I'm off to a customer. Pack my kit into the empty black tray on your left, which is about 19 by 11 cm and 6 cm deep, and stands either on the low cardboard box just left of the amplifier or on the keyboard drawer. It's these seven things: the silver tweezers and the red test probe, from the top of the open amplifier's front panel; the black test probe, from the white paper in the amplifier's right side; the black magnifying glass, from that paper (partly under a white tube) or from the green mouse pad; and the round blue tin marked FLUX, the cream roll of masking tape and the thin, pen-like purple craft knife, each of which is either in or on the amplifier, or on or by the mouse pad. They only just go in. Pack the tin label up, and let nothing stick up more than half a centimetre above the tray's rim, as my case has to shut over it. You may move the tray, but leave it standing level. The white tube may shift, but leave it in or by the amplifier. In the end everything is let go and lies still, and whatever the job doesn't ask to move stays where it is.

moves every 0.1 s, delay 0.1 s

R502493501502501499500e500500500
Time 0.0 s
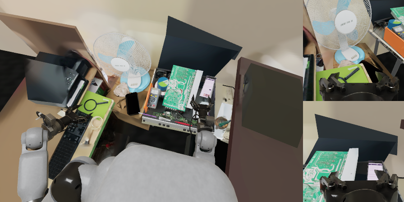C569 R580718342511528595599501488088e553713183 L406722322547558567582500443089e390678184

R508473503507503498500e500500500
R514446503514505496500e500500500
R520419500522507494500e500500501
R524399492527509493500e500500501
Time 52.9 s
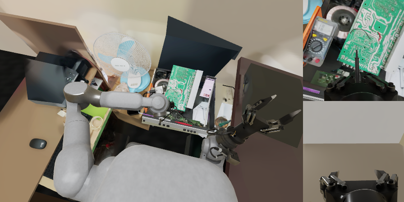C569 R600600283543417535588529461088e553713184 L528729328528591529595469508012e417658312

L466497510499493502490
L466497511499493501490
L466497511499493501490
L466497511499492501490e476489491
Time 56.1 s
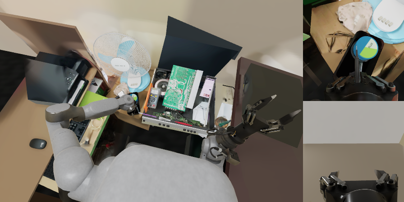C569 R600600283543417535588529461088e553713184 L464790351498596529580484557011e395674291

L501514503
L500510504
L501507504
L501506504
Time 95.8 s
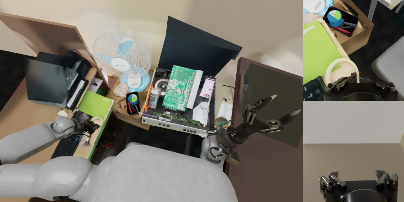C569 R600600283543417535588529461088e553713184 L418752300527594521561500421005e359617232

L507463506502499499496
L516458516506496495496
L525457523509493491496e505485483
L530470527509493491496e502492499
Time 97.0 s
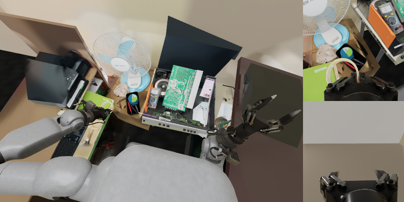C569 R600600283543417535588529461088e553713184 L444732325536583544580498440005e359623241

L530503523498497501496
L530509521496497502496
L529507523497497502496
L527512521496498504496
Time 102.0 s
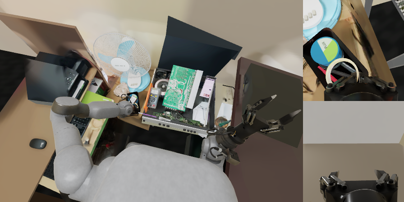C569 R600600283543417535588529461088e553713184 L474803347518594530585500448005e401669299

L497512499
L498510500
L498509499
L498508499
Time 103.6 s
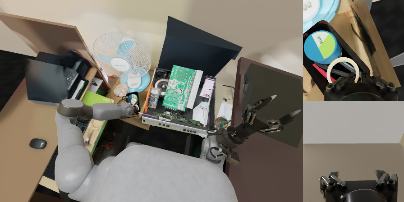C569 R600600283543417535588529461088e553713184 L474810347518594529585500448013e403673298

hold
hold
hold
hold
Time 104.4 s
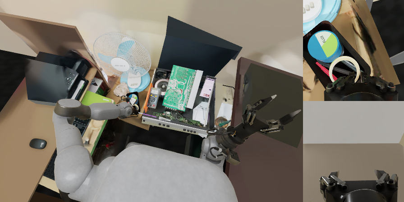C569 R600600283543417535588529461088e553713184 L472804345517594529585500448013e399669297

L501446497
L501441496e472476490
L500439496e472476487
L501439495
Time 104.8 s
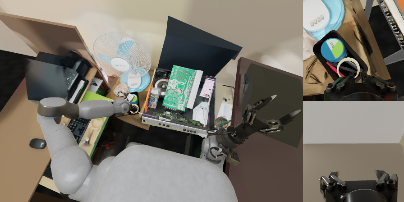C569 R600600283543417535588529461088e553713184 L470782344517594528586500448013e388659294

L501438495
L500438496
L502444496502503498500
L503450495503505497500
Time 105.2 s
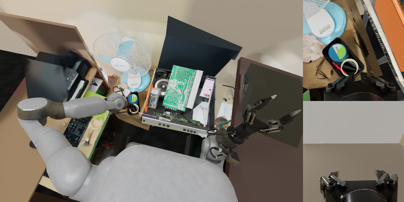C569 R600600283543417535588529461088e553713184 L469759341519594529585500447013e379649288

L506463493503509496509
L509473493504513495509
L509482491504516495507e489482489
L509486490504518495500e491482491
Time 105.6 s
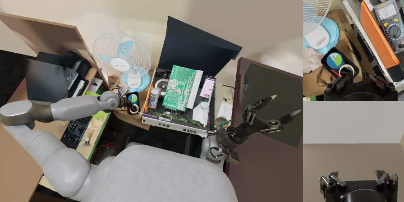C569 R600600283543417535588529461088e553713184 L472747338530591529574497433022e374642282

L508488490504518497500
L507489490504518498500
L507489489503519499500
L505489490503519500500
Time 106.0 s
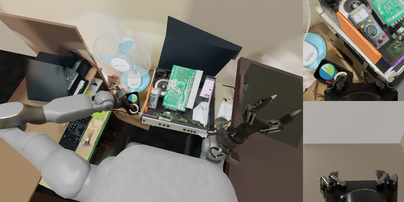C569 R600600283543417535588529461088e553713184 L475743334541588524552499415022e371637279

L505489491503518501500
L504489491502518502500
L504489490501519503500e503486506
L502489492502519503500e504485508
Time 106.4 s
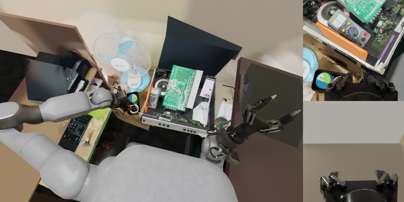C569 R600600283543417535588529461088e553713184 L476739329544589514526502404022e371634279

L502490493501519503500
L501490493500519503500
L502490494500519503500
L501491493500518504500
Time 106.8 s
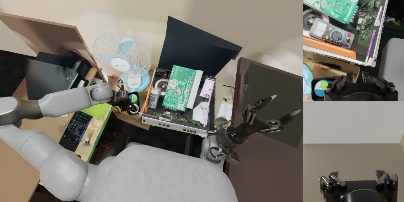C569 R600600283543417535588529461088e553713184 L476735324542591502498503400022e373630283

L501492494499517503500
L501492494499516502500
L500495498499511502500
L501496498499508502500
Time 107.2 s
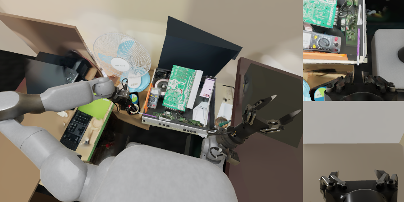C569 R600600283543417535588529461088e553713184 L476733321537592491476500403022e375627286

L500498500500504501500
hold
hold
hold
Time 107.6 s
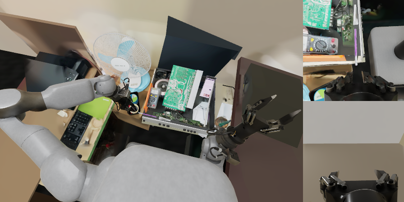C569 R600600283543417535588529461088e553713184 L476732321536593490473500404022e377627289

hold
L509506499
L517512496
L518516493
L514514494500500499500
L510512496
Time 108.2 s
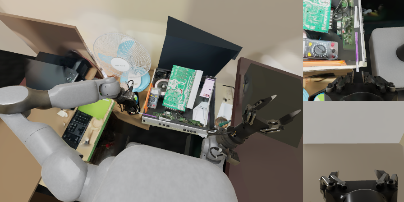C569 R600600283543417535588529461088e553713184 L482737320537593491473501404022e380628292

L508509496
L506508497
L504508498
L503507498e506497506
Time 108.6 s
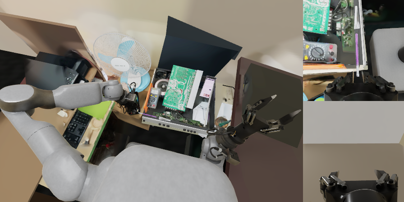C569 R600600283543417535588529461088e553713184 L484741319537592491473501404022e382629294

L503506498e507495507
L502505500
L501503500
L502503499
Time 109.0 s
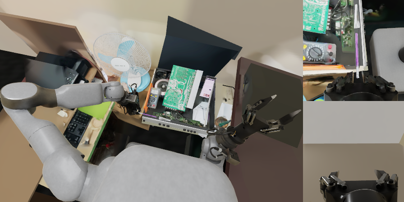C569 R600600283543417535588529461088e553713184 L485742319537592491473501404022e384629296

L502505498
L502504498
L501502499499501500478e504496504
L501501499500501500478e503496503
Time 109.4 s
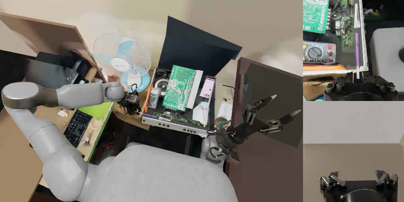C569 R600600283543417535588529461088e553713184 L486744318537592490473500404013e385629297

L500500501500500500488
hold
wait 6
L500493500
L500486500
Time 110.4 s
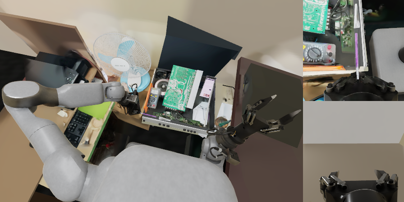C569 R600600283543417535588529461088e553713184 L486743319537592489472500404006e384628296

L498478501501496499496
L495475501501493498496
L491479502502488496496
L488485503502485495496
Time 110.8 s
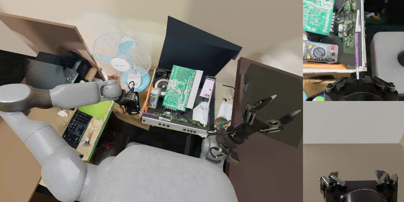C569 R600600283543417535588529461088e553713184 L484734320541591495483502401006e379626290

L485494501500483495496
L485500501500482495496
L483506502499481496496
L483509502498481497496
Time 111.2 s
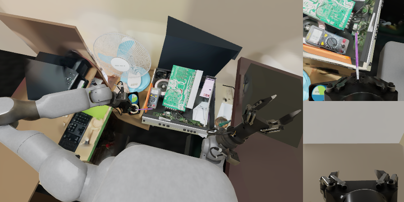C569 R600600283543417535588529461088e553713184 L477733322547588507510502400006e370628279

L483512504497481498496
L484513505497481498496
L484513507497481500496
L485513508497482500496
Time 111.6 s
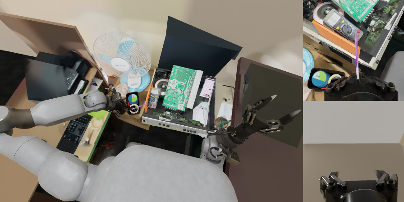C569 R600600283543417535588529461088e553713184 L471738325546587517538498407006e367630273

L486513510497482501496
L485514511496481503496
L487514512496482504496e507499514
L488514514497483505496
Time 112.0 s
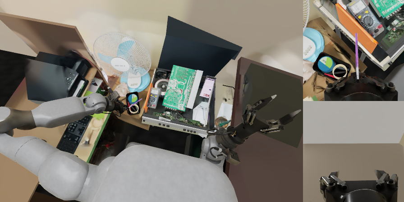C569 R600600283543417535588529461088e553713184 L465744330538590523562494422006e368631275

L488514516497483507496
L490513516497483507496
L493517514498487506496
L494521512499491505496
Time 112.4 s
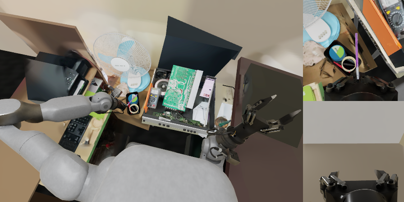C569 R600600283543417535588529461088e553713184 L461750336523593527579498439006e373633283

L496529508499495504496
L498535506500498502496e516508520
L497536504
L495537502
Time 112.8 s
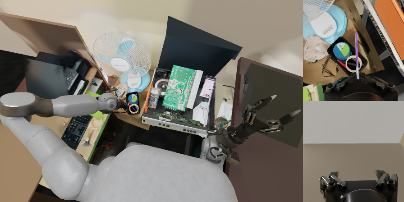C569 R600600283543417535588529461088e553713184 L461762340520594528582500443006e379636290

L497538503
L497538502
L497538503
L497538503
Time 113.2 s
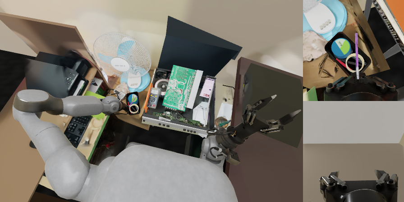C569 R600600283543417535588529461088e553713184 L460776342520594528582500443006e384642295

L497535502
L497523501e506517502
L497519501e504515500
L499518502
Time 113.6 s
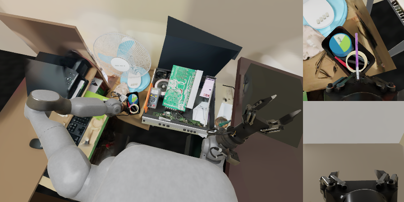C569 R600600283543417535588529461088e553713184 L460787342519594528582500443006e389649298

L499517501
L499513501
L499510501
L500508500
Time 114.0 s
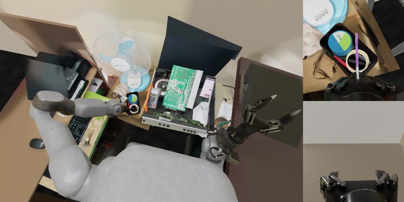C569 R600600283543417535588529461088e553713184 L460792343519594528582500443006e391652299

L500507500
L500507500
L499507500
L499506500
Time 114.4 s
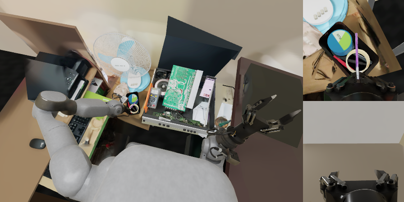C569 R600600283543417535588529461088e553713184 L460794344519594528582500443006e392653299

L500506499
L500504499
L500503499
L499502499
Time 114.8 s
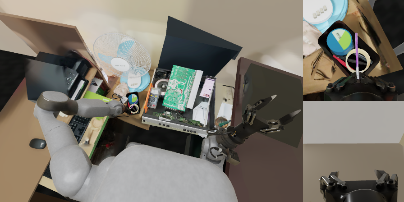C569 R600600283543417535588529461088e553713184 L460796344519594528582500443006e393655299

hold
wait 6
L501508500499499500496
L501514499
L500515499
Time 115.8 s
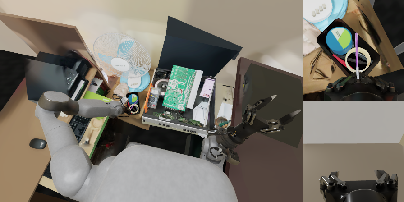C569 R600600283543417535588529461088e553713184 L460799343519594527582500443006e394656300

L499512500
L499510501
L499508501
L499506501
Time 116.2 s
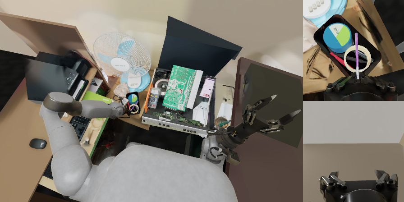C569 R600600283543417535588529461088e553713184 L460803343519594527582500443006e396659300

L499506500
L499505501
L499505500
L499505501
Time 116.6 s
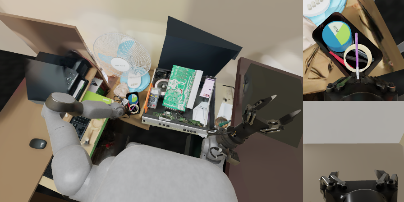C569 R600600283543417535588529461088e553713184 L460805343519594527582500443006e397660300

L500504500
L499502501500500501514
L499500501500500501509
L499500501500500500506e497503497
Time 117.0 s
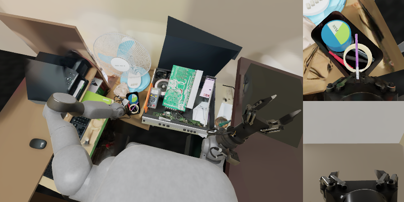C569 R600600283543417535588529461088e553713184 L460806343519594527582500443014e398661300

Le497503497
hold
hold
hold
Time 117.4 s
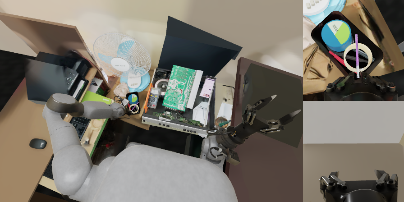C569 R600600283543417535588529461088e553713184 L460806343519594527582500443014e397662300

hold
hold
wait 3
L499491498
L498482497
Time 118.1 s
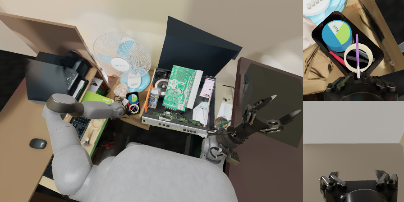C569 R600600283543417535588529461088e553713184 L459805342518595527582500443014e395660299

L500466497
L502456495
L505446494
L506441494e471477481
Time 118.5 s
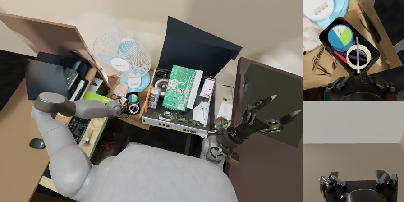C569 R600600283543417535588529461088e553713184 L457790340517595527582501443014e388652296

L507438494e472478478
L507438495
L508439494
L508440495
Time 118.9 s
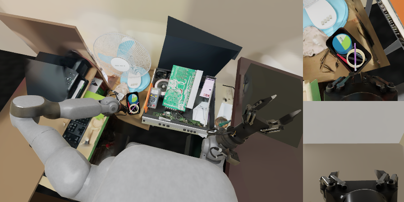C569 R600600283543417535588529461088e553713184 L458766338518595526583500444014e378642288

L513448495502505498500
L518455496503509497500
L523465495503513495514
L528472495503516494514
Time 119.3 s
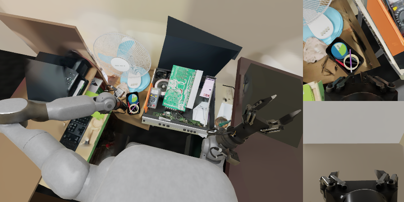C569 R600600283543417535588529461088e553713184 L464748335525593526575499434018e373636283

L528477494504517495510
L530477494504518496500
L530478492504518497500e505487507
L531478492504518497500e507486510
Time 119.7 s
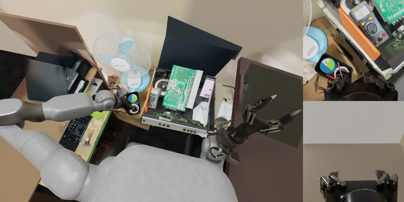C569 R600600283543417535588529461088e553713184 L476739333536590523556499417028e373633283

L530479489504518498500
L530479490504518498500
L531483487503518499500
L530487487503518500500e518483521
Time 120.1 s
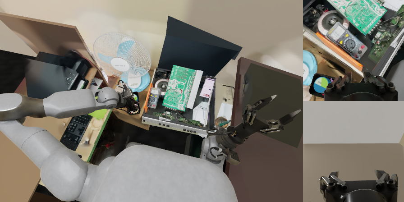C569 R600600283543417535588529461088e553713184 L488732328544588517533502406028e377628288

L532492484502519501500e524480527
L531496484502520502500
L531499483501519503500
L529500483500517504500
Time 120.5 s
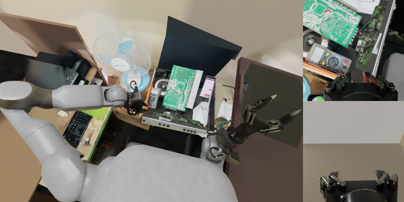C569 R600600283543417535588529461088e553713184 L500730320545589506505504400028e386622297

L518499490500511502500e528480520
L514498493500509502500e527476516
L512500492500510504500
L515499490499510503500
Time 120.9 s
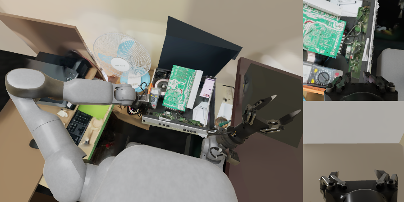C569 R600600283543417535588529461088e553713184 L507730315542591498489503401028e397616305

L512499493499507502500
L508498498500504501500e521478507
L507498498500504501500e523473506
L503499499501504502500
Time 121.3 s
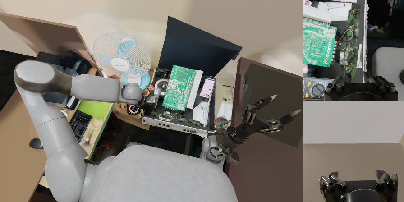C569 R600600283543417535588529461088e553713184 L511729313539592494481502402028e406611309

L504499497500503501500
L505499496499503501500e519483503
L506499497500503501500e522479503
L503500499501503502500
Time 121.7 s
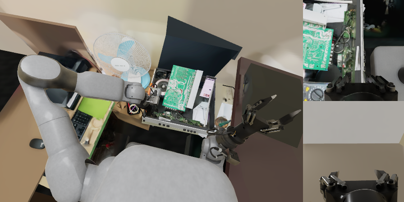C569 R600600283543417535588529461088e553713184 L513729311537592492476501403028e412605310

hold
L502499499499502500500
L503499498e515485500
L502499500e515485500
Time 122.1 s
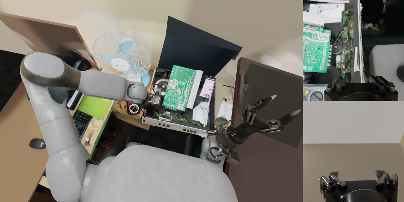C569 R600600283543417535588529461088e553713184 L515729310537592489474499403028e416602311

L499500502
hold
hold
hold
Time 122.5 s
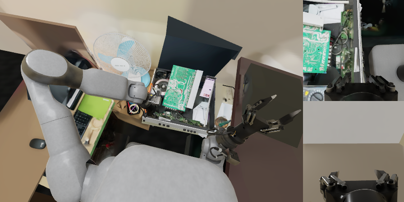C569 R600600283543417535588529461088e553713184 L515729310537592490474500403028e420600312

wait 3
L508505498
L516511495
L512509494
L509510495e518500505
L510511497501501500500e520500505
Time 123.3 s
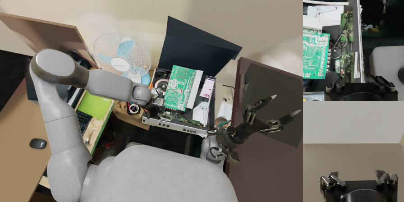C569 R600600283543417535588529461088e553713184 L520733309537592490475500403028e424602313

L508512497
L506509497
L505508497
L505507498
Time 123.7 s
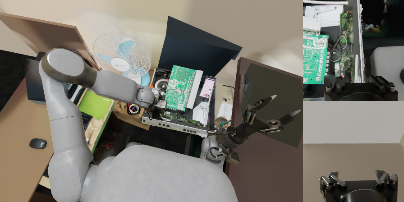C569 R600600283543417535588529461088e553713184 L522736308537593491473501404028e430602315

L503507498e511500502
L503506498e511498501
L501506500
L501503500
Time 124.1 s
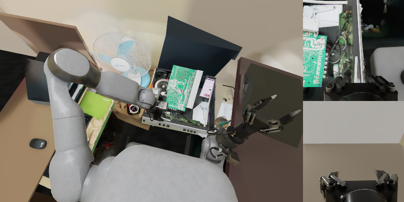C569 R600600283543417535588529461088e553713184 L524739308537593491473501404028e433603315

L501504499
L501506498
L501504498499500500473
L500502499499500500473
